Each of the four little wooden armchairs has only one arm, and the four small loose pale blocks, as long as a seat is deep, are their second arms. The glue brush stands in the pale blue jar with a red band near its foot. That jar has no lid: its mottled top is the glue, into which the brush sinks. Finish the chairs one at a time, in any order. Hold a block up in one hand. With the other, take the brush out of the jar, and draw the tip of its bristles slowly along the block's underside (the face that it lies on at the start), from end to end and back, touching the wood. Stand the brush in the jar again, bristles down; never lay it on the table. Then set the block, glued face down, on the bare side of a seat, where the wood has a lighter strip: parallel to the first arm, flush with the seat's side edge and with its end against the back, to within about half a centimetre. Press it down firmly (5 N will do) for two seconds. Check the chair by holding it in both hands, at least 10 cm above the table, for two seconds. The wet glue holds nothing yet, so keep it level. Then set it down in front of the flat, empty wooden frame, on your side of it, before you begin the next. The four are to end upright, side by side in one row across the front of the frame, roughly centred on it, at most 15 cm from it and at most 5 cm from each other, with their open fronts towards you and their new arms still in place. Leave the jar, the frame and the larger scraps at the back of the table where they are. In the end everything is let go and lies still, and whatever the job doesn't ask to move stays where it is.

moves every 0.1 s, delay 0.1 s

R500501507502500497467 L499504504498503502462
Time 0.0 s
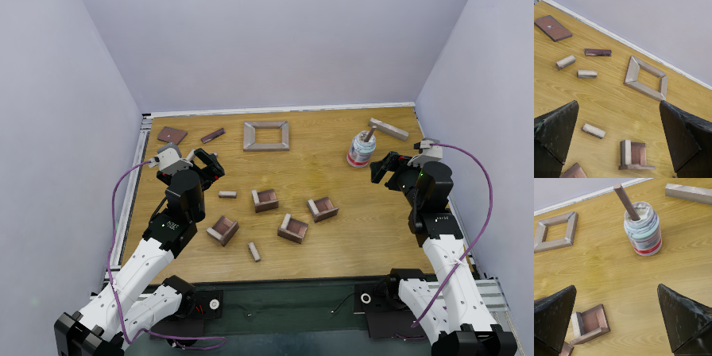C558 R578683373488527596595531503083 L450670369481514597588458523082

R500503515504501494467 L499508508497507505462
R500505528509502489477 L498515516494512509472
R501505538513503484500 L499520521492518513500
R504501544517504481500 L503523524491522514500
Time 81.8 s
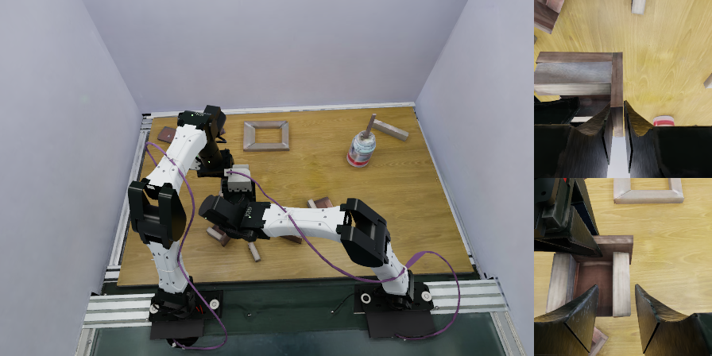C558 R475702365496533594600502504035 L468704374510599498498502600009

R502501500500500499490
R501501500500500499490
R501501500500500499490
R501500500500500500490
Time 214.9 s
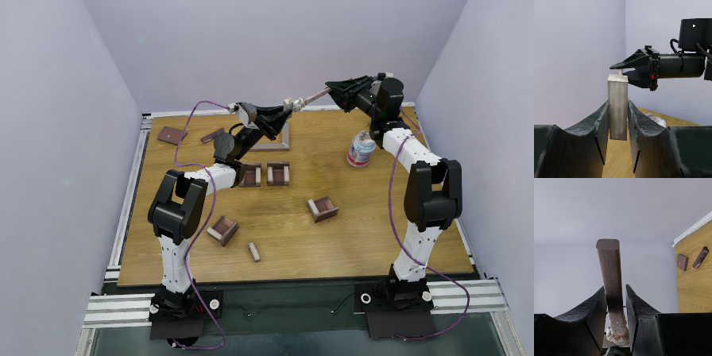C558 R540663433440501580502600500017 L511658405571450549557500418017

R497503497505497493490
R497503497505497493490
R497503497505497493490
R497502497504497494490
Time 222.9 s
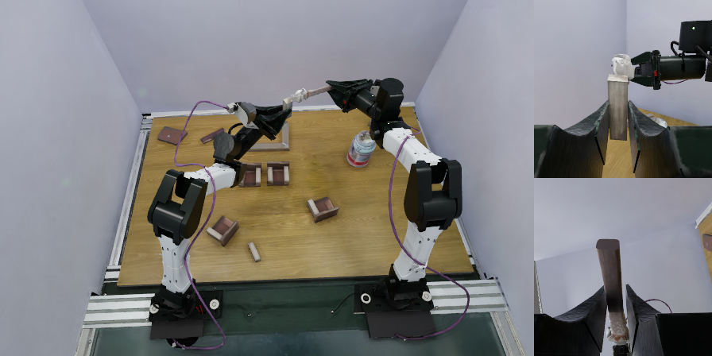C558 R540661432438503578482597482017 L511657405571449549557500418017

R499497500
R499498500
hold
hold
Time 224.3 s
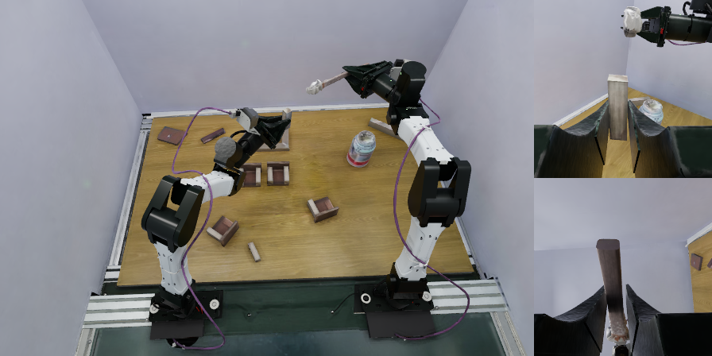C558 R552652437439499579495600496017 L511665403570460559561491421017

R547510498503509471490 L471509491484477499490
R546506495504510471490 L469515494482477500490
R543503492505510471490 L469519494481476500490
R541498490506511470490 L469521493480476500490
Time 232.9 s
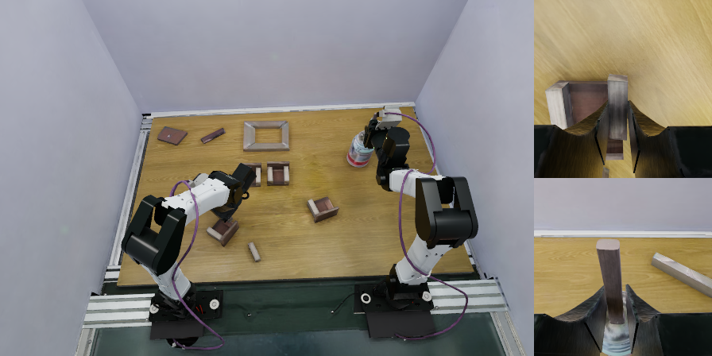C558 R579699424491509599600501509017 L457733358456585530556500583017

R498509505504499500490 L508512493497501502490
R498505504 L507511494497501502490
R498504505 L506511494497501502490
R498506504 L504509495497501502490
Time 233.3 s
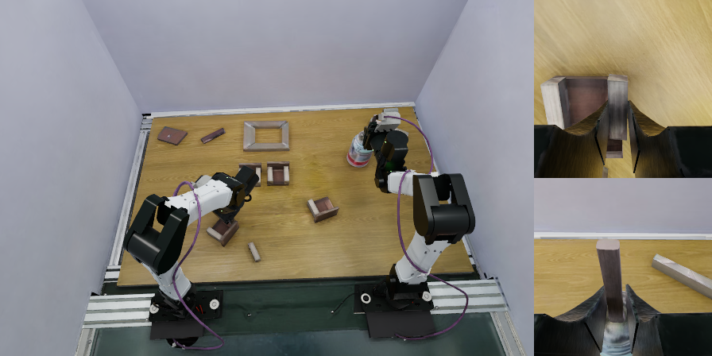C558 R579700424491506599600501509017 L458734357457585530556499583017

R498509504 L502508495497501502490
R498510504499499500530 L502508495497502502490
R498510504499499500530 L502508495497502502490
R498511503499499500527 L502508495497502502490
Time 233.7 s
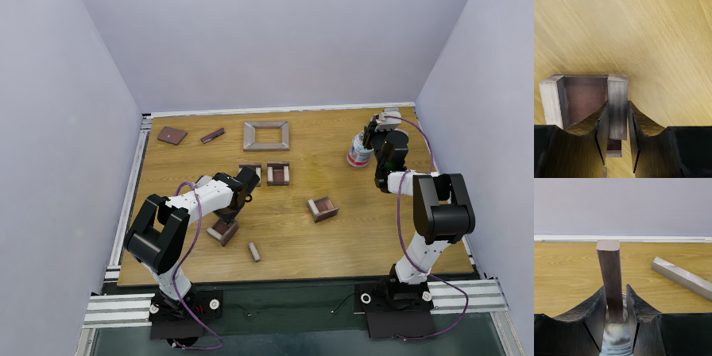C558 R579699424491505599600501509018 L459734357457585530555499583017

R498511503 L502508496497502502490
R498511503 L502507496497502502490
R498511503 L502508496497502502490
R498511503 L502507496497502502490
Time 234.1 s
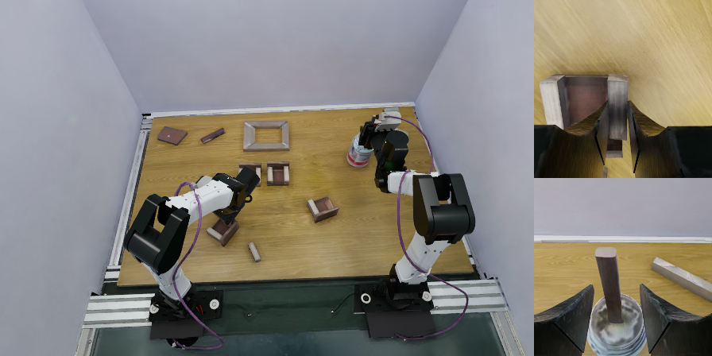C558 R579699424491504600600501509046 L459734357456585530555499583017

R498505496 L502507496497502502490
R499498488 L502508496497502502490
R499491480 L502508496497502502490
R499481477 L502508496497502502490
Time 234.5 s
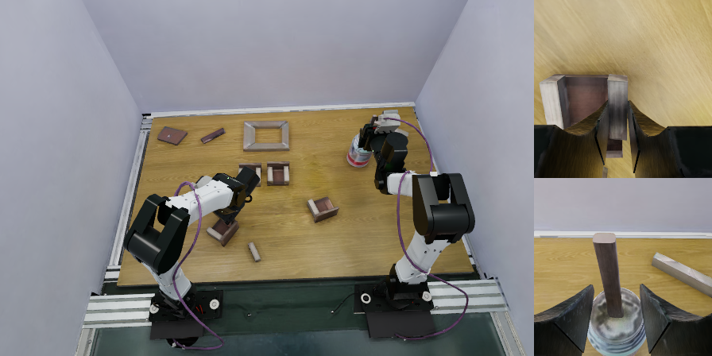C558 R579702423491507599600501509046 L459734357456585530555499583017

R499475479 L502508496497502502490
R500481483 L502508496497502502490
R500493486 L502507496497502502490
R500502488496499500500 L501505497
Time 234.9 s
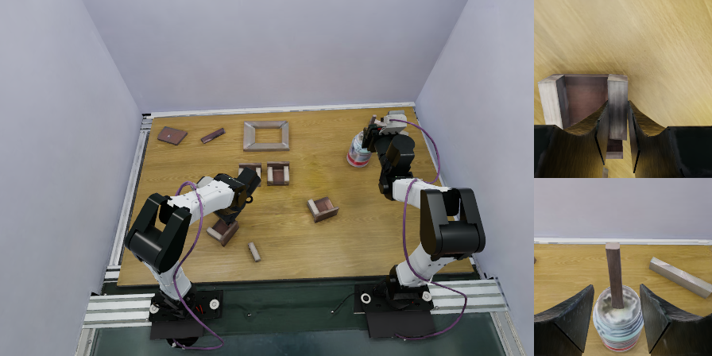C558 R579693417491502600600500509046 L459735357456585529556501583017

R499503490496499500500 L500502498
R499500491 L500500499
R499498491
R499497491
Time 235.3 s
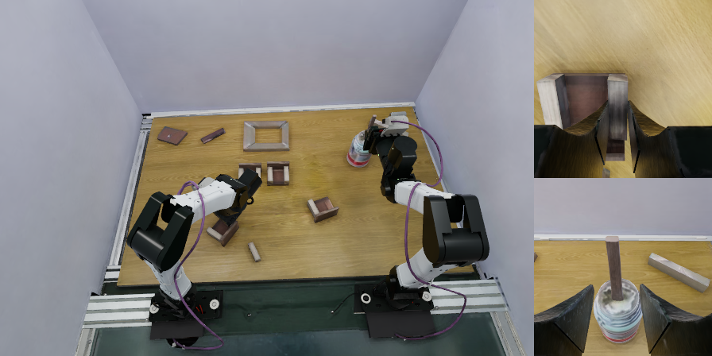C558 R580692414491504600600500509046 L459736356456585529556502583017

R499498492
R499500494
R499503496
R499505498
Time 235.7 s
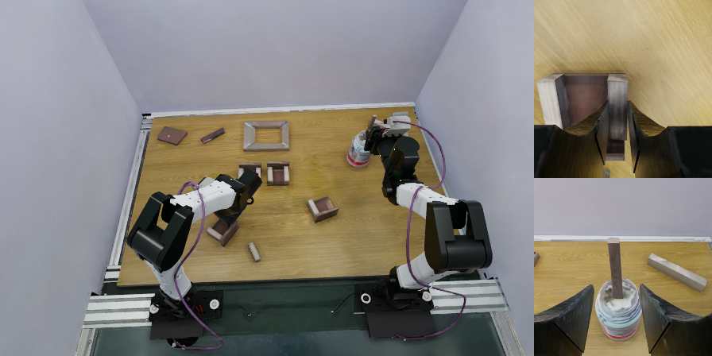C558 R580690412491504600600500509046 L459736356456585529556502583017

R499505498
R499504499
R499503499
R499503499
R499503499
R499503499
R499503499
R499502499
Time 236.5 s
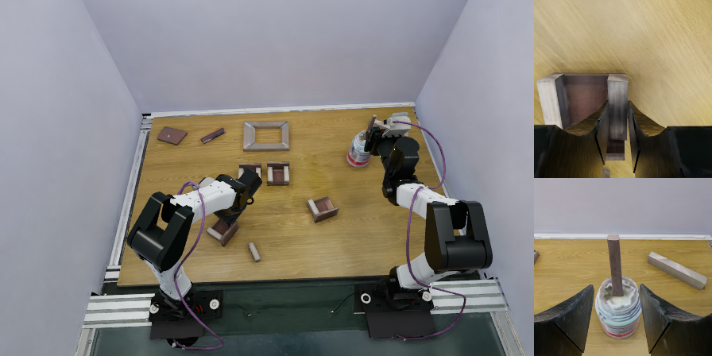C558 R580691412492505600600500508046 L459736356456585529557502582017

hold
hold
hold
hold
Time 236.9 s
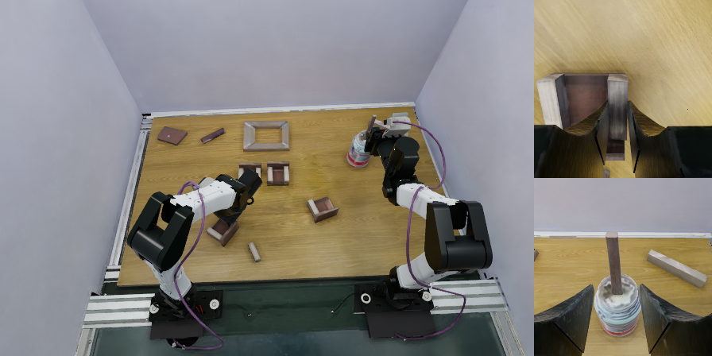C558 R580692412492506599600501508046 L459736356456585529557502582017

hold
hold
L501501500499500499490
L502502498
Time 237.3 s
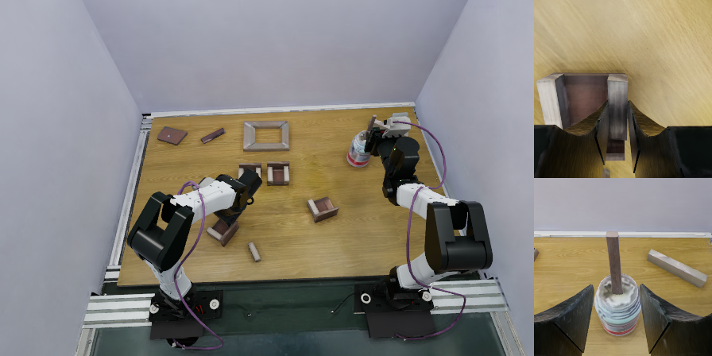C558 R580692412491506599600501509046 L459736356456585529557502582017

L501504498498500499490
L501505497497500499490
L500507497497500500490
L500508496497500500490
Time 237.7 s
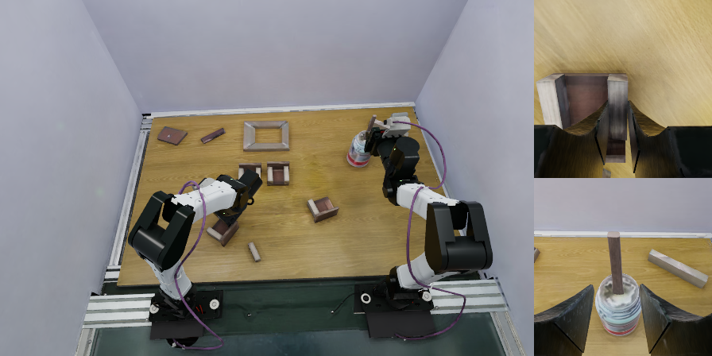C558 R580692412491506599600501509046 L459737356455585528557503582017

L500506497
L500506497
L500509494496499500490
L499511491494499500490
L499511491495499500490
L499513489494499499490
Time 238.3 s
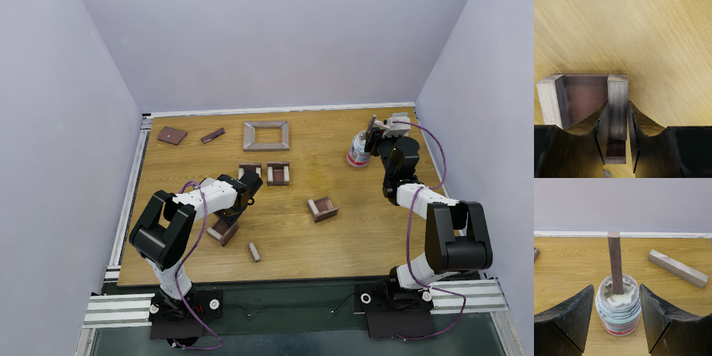C558 R580692412491506599600501509046 L459737356455585527557504582017

L498515487493499499490
L498516486493499499490
L497518484491499499490
L497520481490499499490
L497521481490499499490
L497521481490499499490
L497521481490499499490
L497521481490499499490
L497521481490499499490
L497521481490499499490
L497521481490499499490
L497521481490499499490
L497521481490499499490
L497521481490499499490
L497521481490499499490
L497521481490499499490
L497521481490499499490
L497521481490499499490
L497521481490499499490
L497521481490499499490
L497521481490499499490
L497521481490499499490
L497521481490499499490
L497521481490499499490
L497521481490499499490
L497521481490499499490
L497521481490499499490
L497521481490499499490
L497521481490499499490
L497521480490499499490
L497521481490499499490
L497521481490499499490
L497521481490499499490
L498515485493499500490
L498510490495499500490
L499506495497500500490
L499501500500500500490
L500501500500500500524
L500501500500500500524
L499501499499499500523
hold
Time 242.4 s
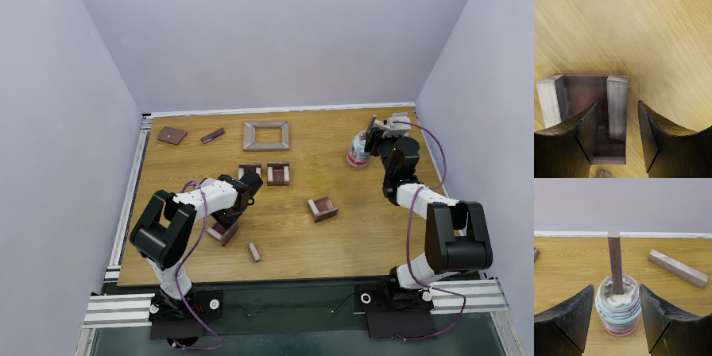C558 R580692412491506599600501509046 L459737356454585527557504582038

hold
hold
hold
L499488501500500499512
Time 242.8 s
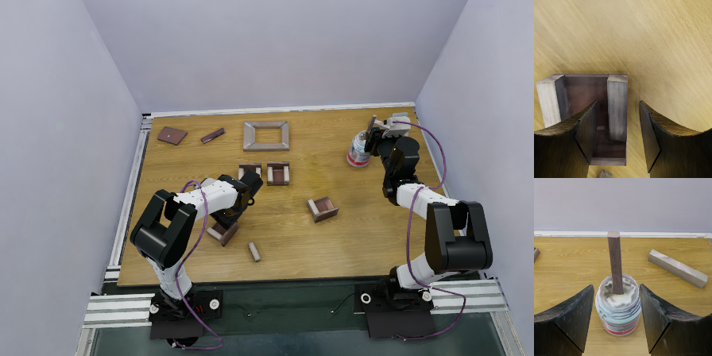C558 R580692412491506599600501509046 L459738356454585527557505582040

L498477502500500499512
L498463502499504499509
L498452501498508498500
L498458497495515498500
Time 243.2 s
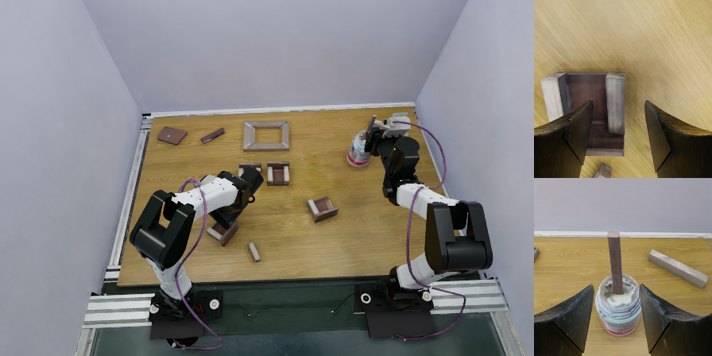C558 R580692412491506599600501509046 L459735356454585527557506582051

L498470492492520498500
L499486487489524498500
L502494486488526497500
L503496487488528496500
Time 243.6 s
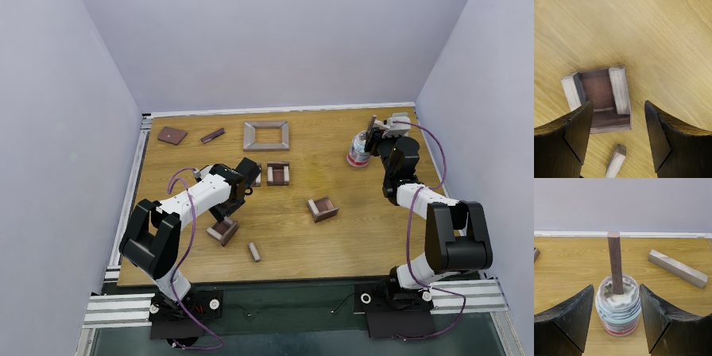C558 R580692412491506599600501509046 L459724356459586531571509569051

L504498487488528496500
L505499489489529495500
L507500490490529494500
L507500490490529493500
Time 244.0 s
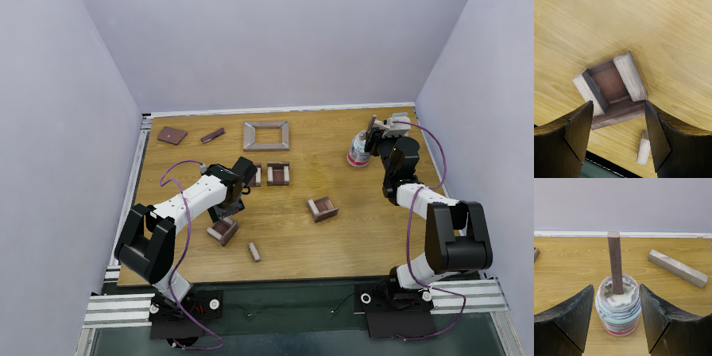C558 R580692412491506599600501509046 L460724353468590529587516548051

L508499491490529493500
L509499492491529493500
L509500492491529493500
L509500491491529493500
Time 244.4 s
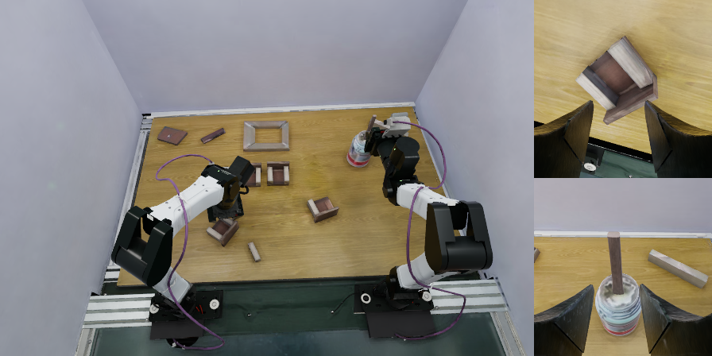C558 R580692412491506599600501509046 L461724350476593526595518525051

L509499491491529492500
L509499491491529492500
L509498491491528492500
L509498491491528492500
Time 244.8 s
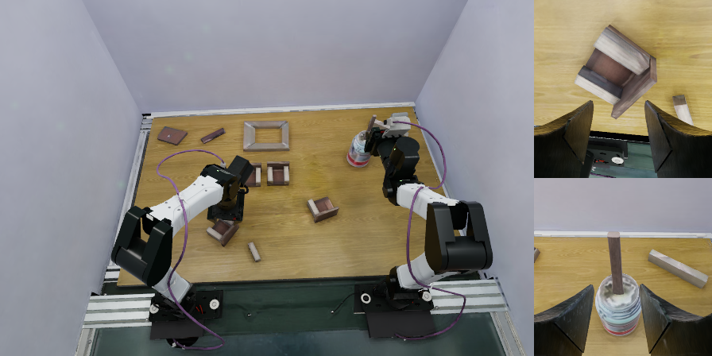C558 R580692412491506599600501509046 L462724348486597521599516494051

L508498490490529493500
L508499490489529493500
L508500490488529494500
L509504491487528494500
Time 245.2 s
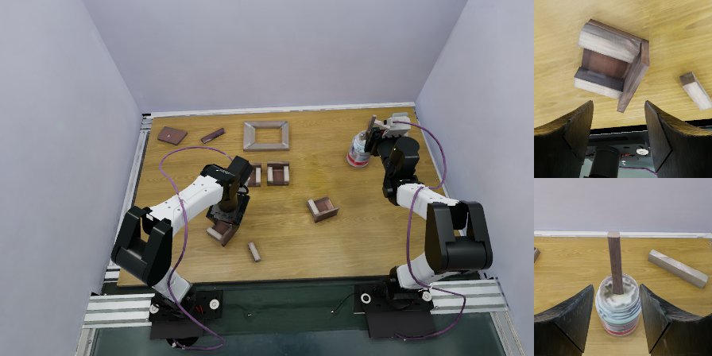C558 R580692412491506599600501509046 L463725345493599515594512468051

L509508492486527495500
L508514493486520497500
L508517495488513498500
L508513497491507497500
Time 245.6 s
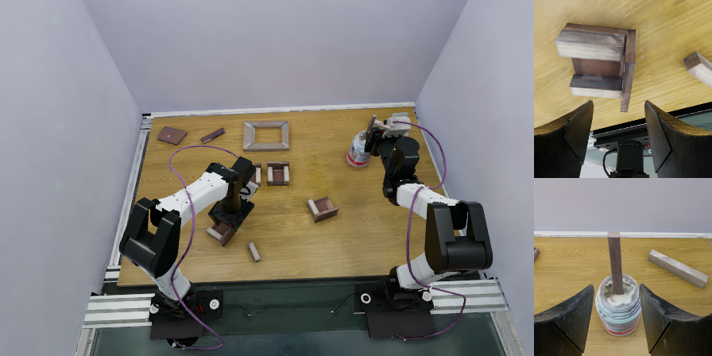C558 R580692412491506599600501509046 L463728343494600503584507447051

L508511498493504497500
L509508500495502496500
L509508501496501496500
L509509500496500497500
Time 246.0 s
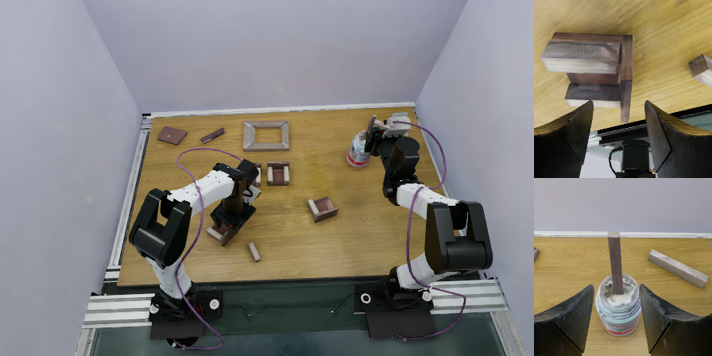C558 R580692412491506599600501509046 L463733343492600497582505443051

L509506501497500496500
L510506501497500496500
L509506502497499496500
L509506502497500496500
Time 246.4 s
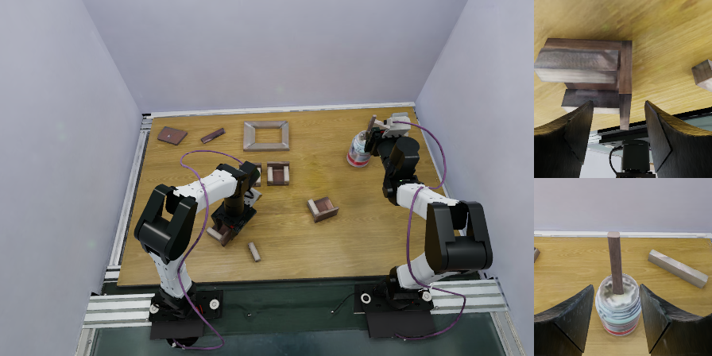C558 R580692412491506599600501509046 L463735342490599493582505443051

L509505502498499496500
L509502502499500495500
L510500502500499494500
L509499503500499494500
